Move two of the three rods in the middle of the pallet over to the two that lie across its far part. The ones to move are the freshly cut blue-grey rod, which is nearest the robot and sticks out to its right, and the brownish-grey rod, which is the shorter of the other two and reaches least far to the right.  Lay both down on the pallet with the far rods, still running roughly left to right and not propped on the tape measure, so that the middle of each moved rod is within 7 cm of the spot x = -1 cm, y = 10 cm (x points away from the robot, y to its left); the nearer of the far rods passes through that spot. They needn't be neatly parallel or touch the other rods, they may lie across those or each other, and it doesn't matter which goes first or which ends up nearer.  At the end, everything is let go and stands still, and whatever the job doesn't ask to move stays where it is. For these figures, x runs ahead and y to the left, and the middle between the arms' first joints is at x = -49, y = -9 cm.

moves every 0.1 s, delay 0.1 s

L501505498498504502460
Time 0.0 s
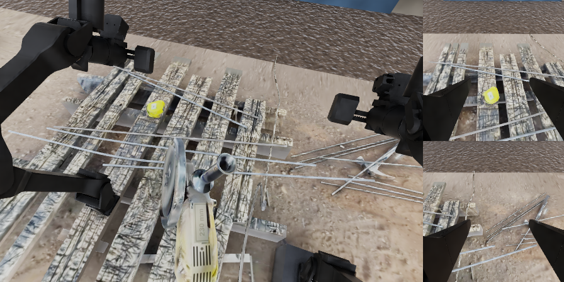C556 R593595336524565572595499469087 L443592384523564573595500469087

L502510496497508505460
L505522492493516510460
L507531489491521514479
L510541485488528518500
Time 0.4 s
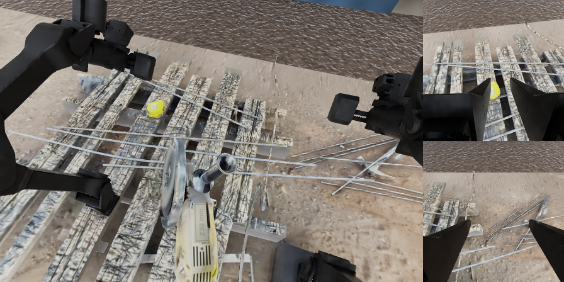C556 R593595336524565572595499469087 L445598382527571565589506456028

L511546483487532520500
L511551482485535523500
L511553480485537523500
L511555480485537523500
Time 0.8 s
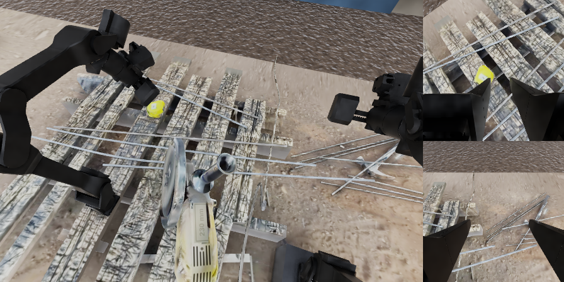C556 R593595336524565572595499469087 L448614377528587540563515424028

L511554480485535522500
L510551481486531520500
L509548483488528518500
L508542486492521514500
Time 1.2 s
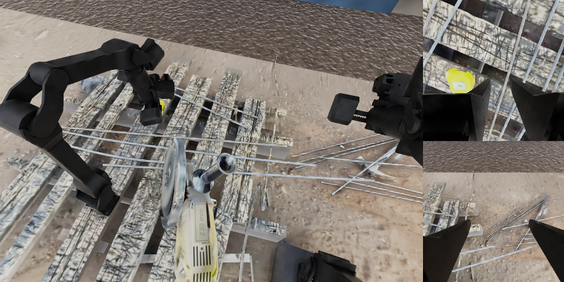C556 R593595336524565572595499469087 L453637369510599507510506401028

L506536488494516511500
L504525491497508505500
L503516495499503502500
L502507498
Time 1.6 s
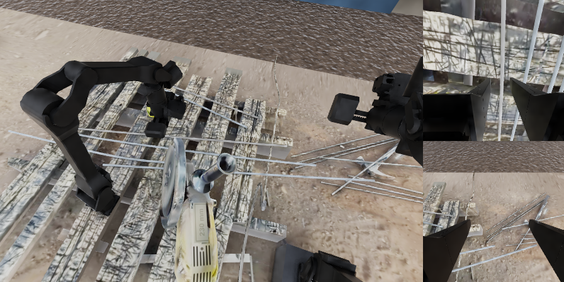C556 R593595336524565572595499469087 L456650364498600499490499400028

L501503500
hold
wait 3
L500503499
L499505498
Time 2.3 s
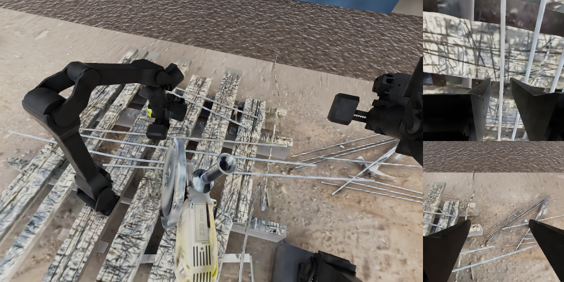C556 R593595336524565572595499469087 L456651364498600499490499400028

L499510497
L499513497
L500514497
L500514498
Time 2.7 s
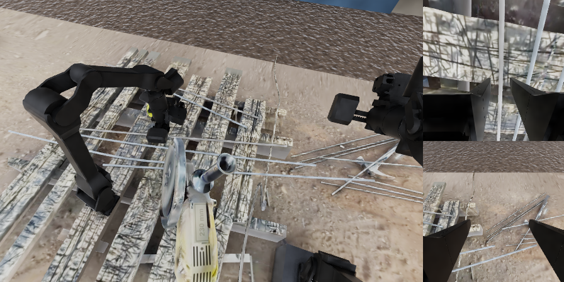C556 R593595336524565572595499469087 L456655363498600499490499400028

L500510500
L500507499
L501504500
L501503500
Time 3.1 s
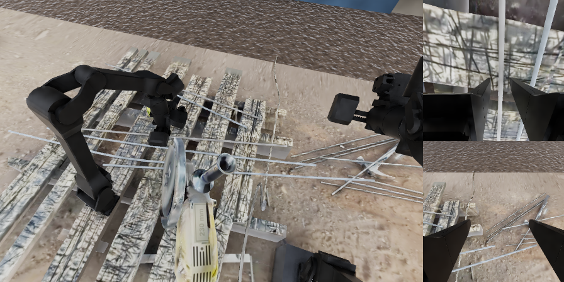C556 R593595336524565572595499469087 L456659363498600499490499400028

L500502500500499500472
L500501500500499500472
L500500500500500500486
hold
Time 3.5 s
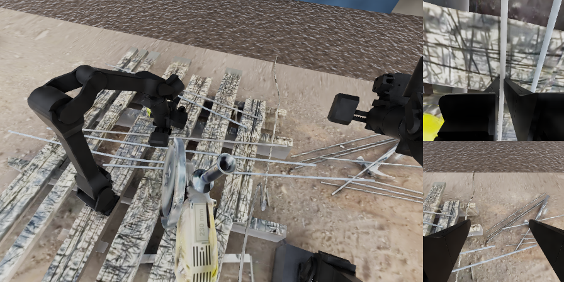C556 R593595336524565572595499469087 L456660363498600499491499400004

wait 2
L500493500
L500487500
L501478504
L501472508
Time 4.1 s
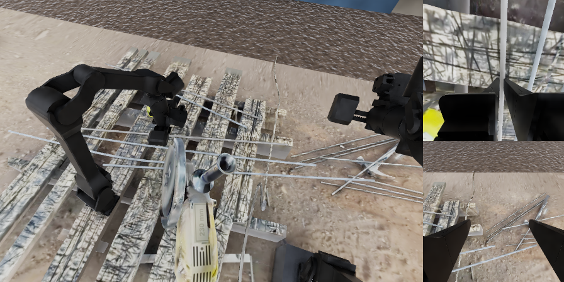C556 R593595336524565572595499469087 L456657363498600498491498400004

L502474511
L501480510
L501489506
L500496501
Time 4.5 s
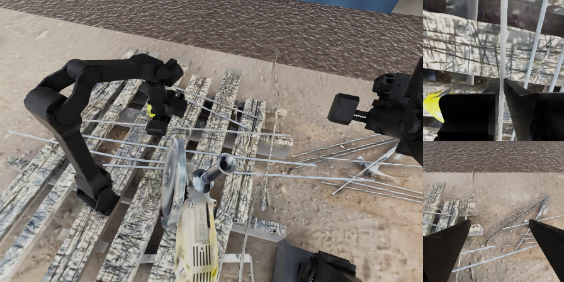C556 R593595336524565572595499469087 L456648366498600499491499400004

hold
hold
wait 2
L507494509500503499497
L512491517500506500497
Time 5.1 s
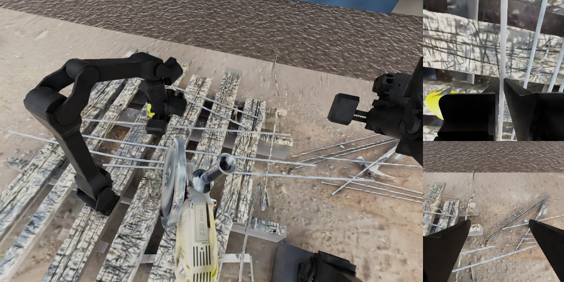C556 R593595336524565572595499469087 L456647367498600499491498400004

L523488532500511500496
L530488542500515500496
L536495550500517499497
L537504552500518500497
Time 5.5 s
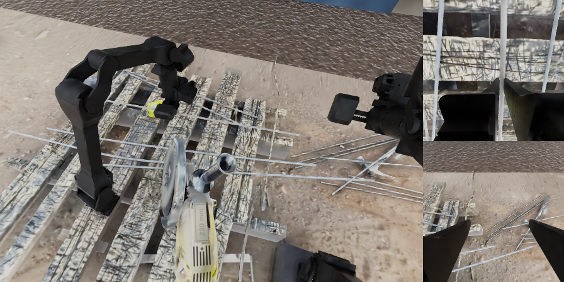C556 R593595336524565572595499469087 L464644378498600499478498403004

L533515546500517500497
L529520539500515500497
L517524523500508500497
L508525512500504500497
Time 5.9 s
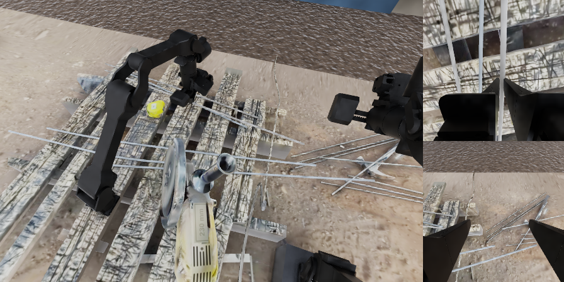C556 R593595336524565572595499469087 L479650398498600499454498411004

L502522504
L501518501
L500510499500500500518
L500504500500500500518
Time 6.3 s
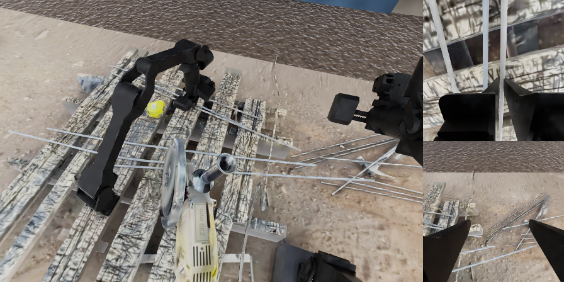C556 R593595336524565572595499469087 L480658399498600498452497412004

L500501500500500500515
hold
hold
hold
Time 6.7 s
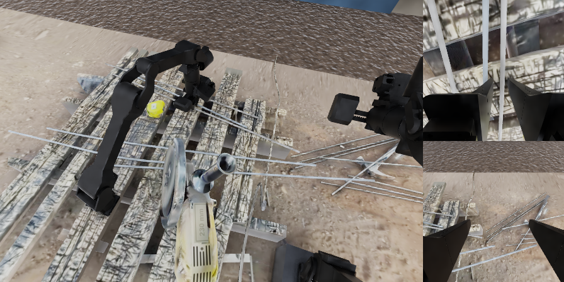C556 R593595336524565572595499469087 L480659399498600499452498412021

hold
L500496500
L500492500
L503487496500499500507
L507484491500498500507
L515489481500496500500
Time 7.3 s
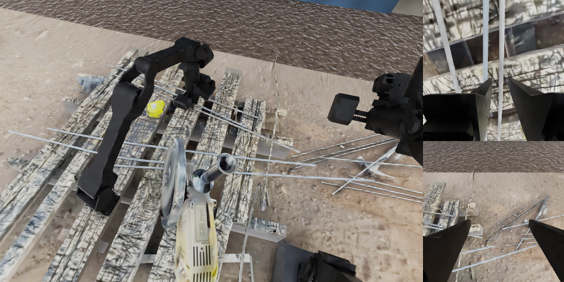C556 R593595336524565572595499469087 L480655399498600498453498412026

L520494473501495500500
L525499463500493500500
L529500458500492500500
L533500452500491500500
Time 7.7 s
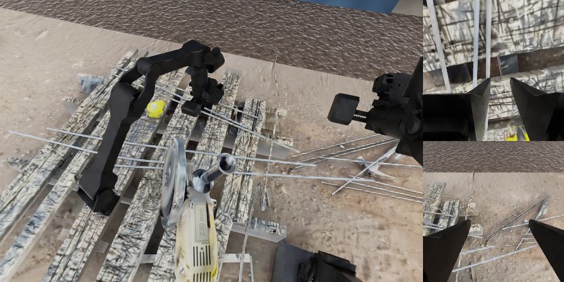C556 R593595336524565572595499469087 L489653387498600499460498409028

L535500448500490500500
L536500445500490500500
L535500444500490500500
L534500444500490500500
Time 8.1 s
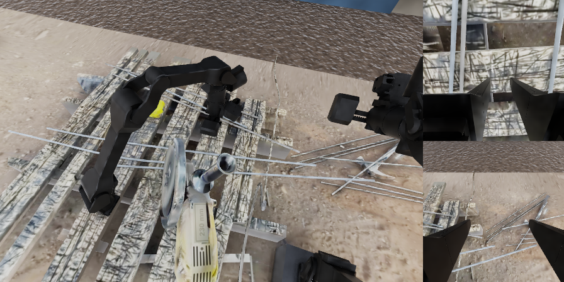C556 R593595336524565572595499469087 L503653366498600499472499404028

L533500444500490500500
L528501447500490500500
L524500450500491500500
L517500456500492500500
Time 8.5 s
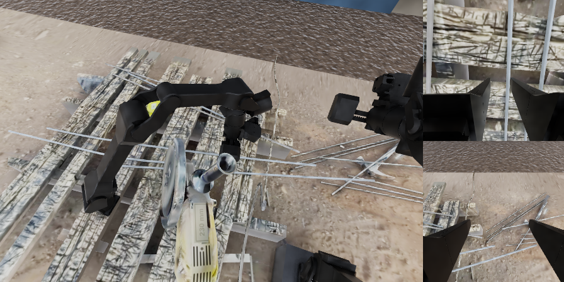C556 R593595336524565572595499469087 L515653344498600500485499401028

L513500460500494500500
L504500469500496501500
L499500476500497500500
L496500484
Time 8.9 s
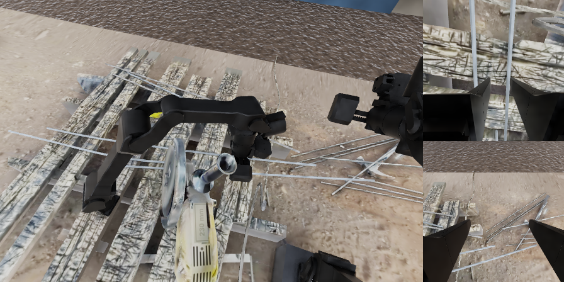C556 R593595336524565572595499469087 L519652329497600500493499400028

L496501490
L498500496
hold
hold
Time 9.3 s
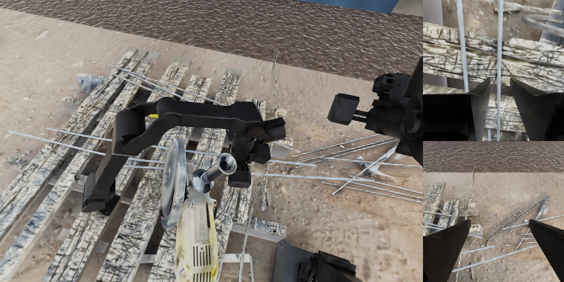C556 R593595336524565572595499469087 L518652326498600500494500400028

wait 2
L500503500
L501506499
L501510499
L501513500
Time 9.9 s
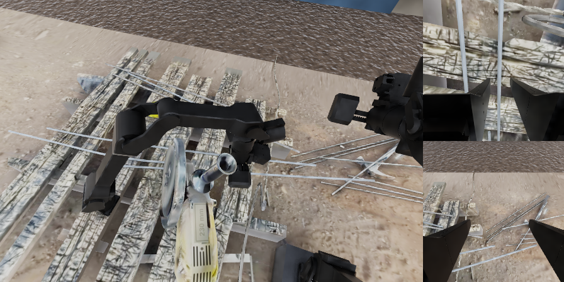C556 R593595336524565572595499469087 L519654326498600500494500400028

L501514500
L500513499
L499510500
L500508500
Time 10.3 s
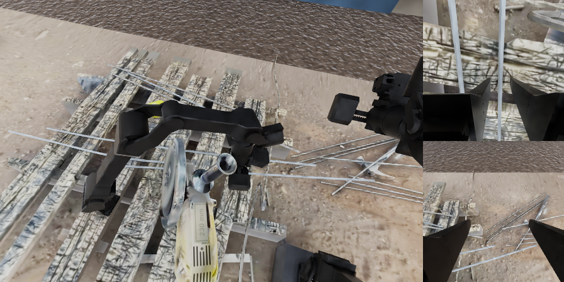C556 R593595336524565572595499469087 L519659326498600500494500400028

L500505500
L500504499
L499503500499500501472
L500501500500500500472
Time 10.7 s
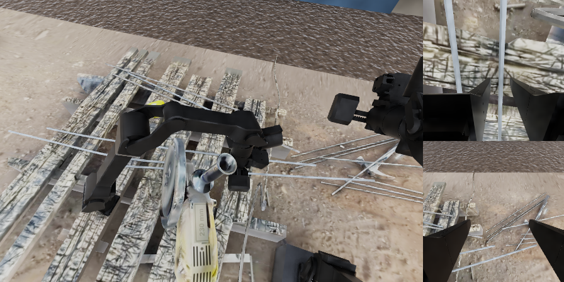C556 R593595336524565572595499469087 L519660326498600500494500400021

L500501500500500500488
L500501499
hold
hold
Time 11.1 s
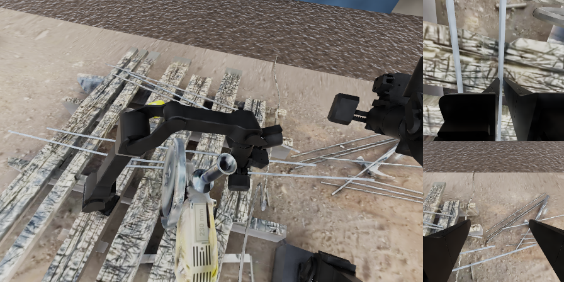C556 R593595336524565572595499469087 L519660326498600500494500400004

L500497501
L499493503
L501486513
L502480522
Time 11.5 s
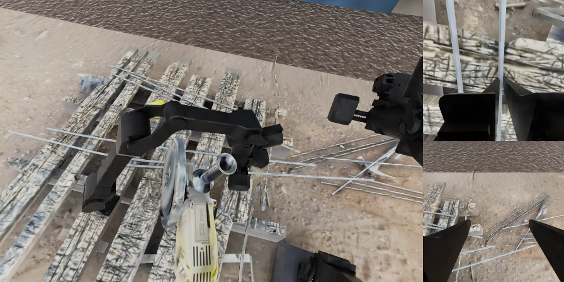C556 R593595336524565572595499469087 L519659327497600500494499400004

L503476529
L502477530
L502481525
L501487519
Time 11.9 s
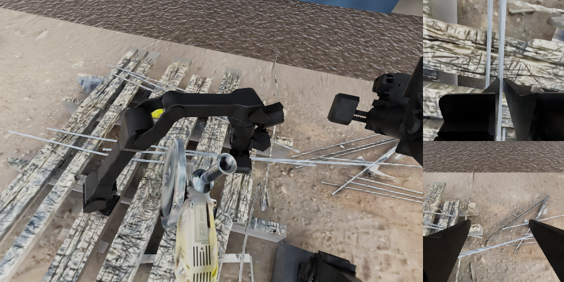C556 R593595336524565572595499469087 L519651337497600499494499400004

L501493509
L500497503
L500498501
L500498501
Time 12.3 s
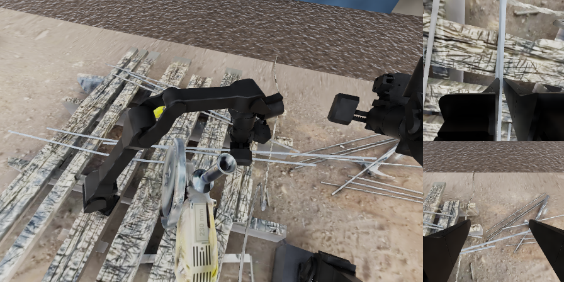C556 R593595336524565572595499469087 L520649341497600499494499400004

L501498501
L501498501
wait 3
L496498505
L491496511500502500497
L481494522500505500497
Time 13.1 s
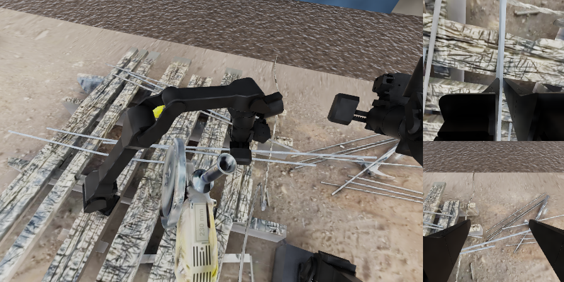C556 R593595336524565572595499469087 L519648342497600499493499400004

L475492531500507500497
L468492540500509500497
L464492545500511500497
L459496550500512501497
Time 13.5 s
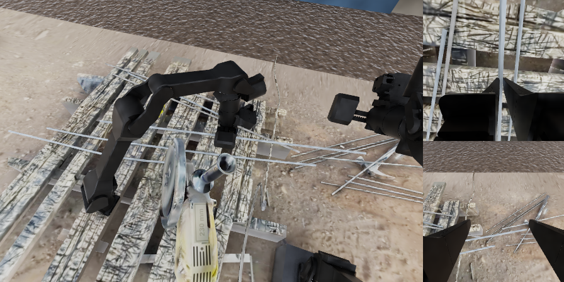C556 R593595336524565572595499469087 L508645355498600499483499401004

L457499552500512500497
L456500552500512500497
L457500552500512500497
L462503548500511500497
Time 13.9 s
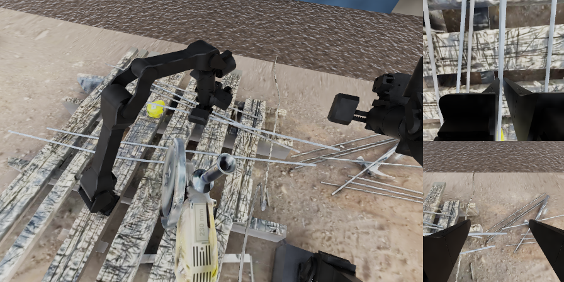C556 R593595336524565572595499469087 L491644376498600499467499406004

L465506544500510500497
L472514534500509500497
L477521527500507500497
L487526515500504501497
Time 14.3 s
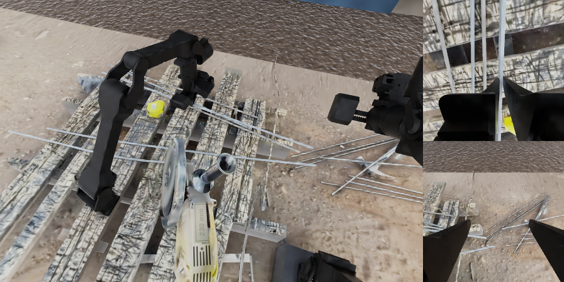C556 R593595336524565572595499469087 L478648392498600499455498411004

L494526507
L499522502
L500518500
L500510500500500500518
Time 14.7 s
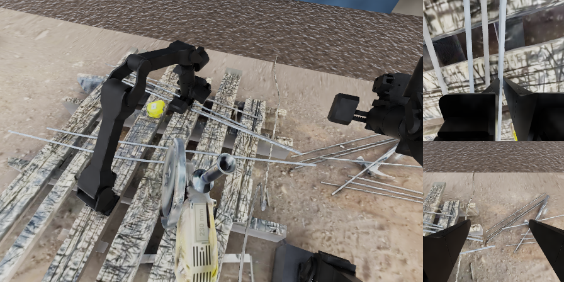C556 R593595336524565572595499469087 L476656395498600499453498412004

L500505500500500500518
L500502500500500500514
hold
hold
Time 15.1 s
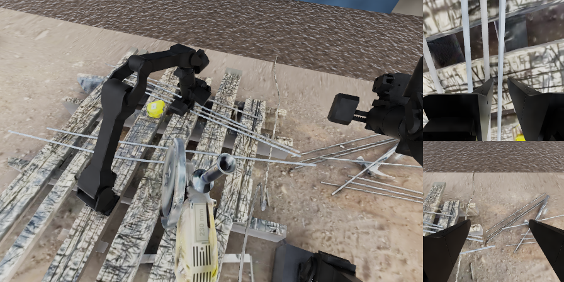C556 R593595336524565572595499469087 L476659395498600499453498412021

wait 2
L499492499
L499484499
L494471492500500500540
L489462484500501500540
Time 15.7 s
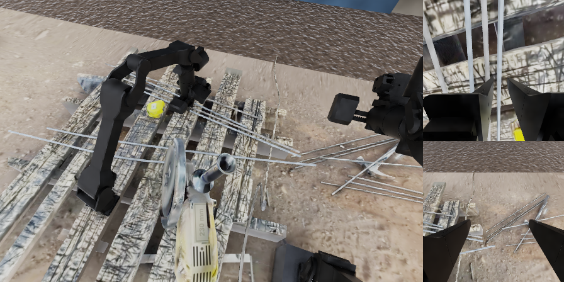C556 R593595336524565572595499469087 L475655395498600499453498412027

L483457477500500500540
L480457473500500500530
L483467477500500500516
L487476483
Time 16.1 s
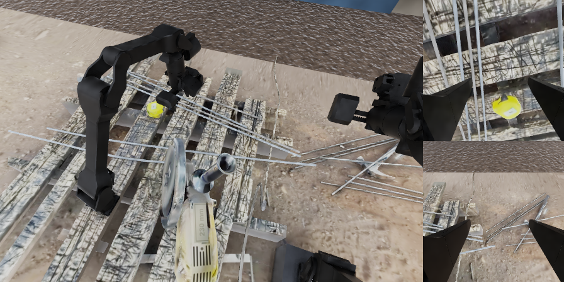C556 R593595336524565572595499469087 L470640387498600499453498412083

L493489492
L498497497
hold
hold
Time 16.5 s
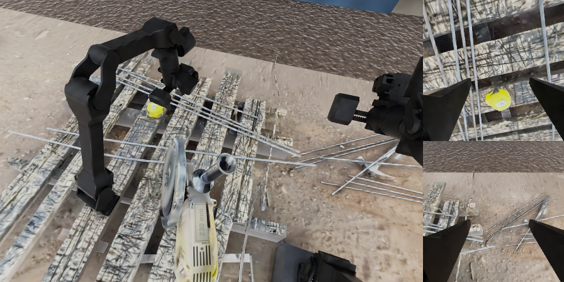C556 R593595336524565572595499469087 L466633383498600500453499412086

hold
hold
hold
hold
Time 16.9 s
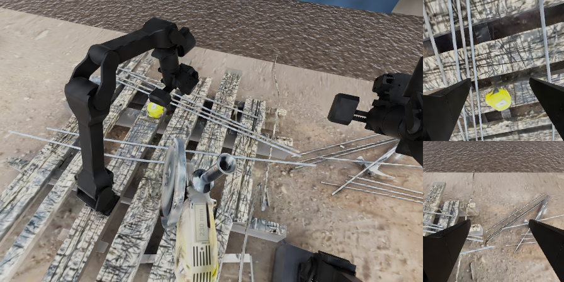C556 R593595336524565572595499469087 L466634383498600499453499412086

hold
hold
hold
hold
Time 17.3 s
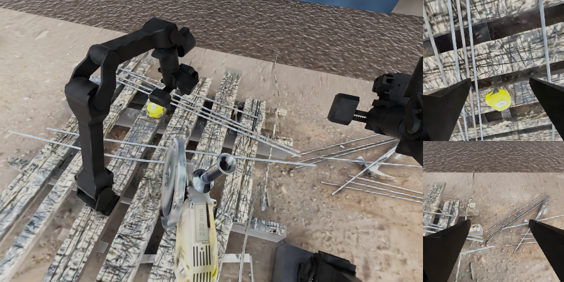C556 R593595336524565572595499469087 L466634383498600499453498412086

hold
hold
hold
hold
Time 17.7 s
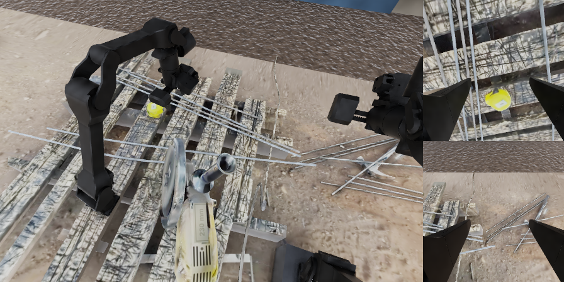C556 R593595336524565572595499469087 L466634383498600499453498412086

done
